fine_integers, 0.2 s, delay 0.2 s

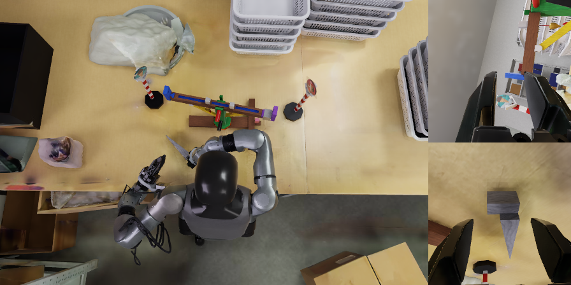R 161 103 94, 11 20 -97, -73 68 5, 55. L 129 209 200, 78 -49 39, 35 -19 -92, 25. Camera -48 9 1340, 21 2 -98, 10 -100 0
16138,10284,9356,-11662,27111,2034,5523,12940,20900,19975,-6488,12257,-18244,2529

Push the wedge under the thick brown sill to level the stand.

16396,11617,8206,-11529,26614,1723,5578,12946,20921,19985,-6486,12249,-18240,2565
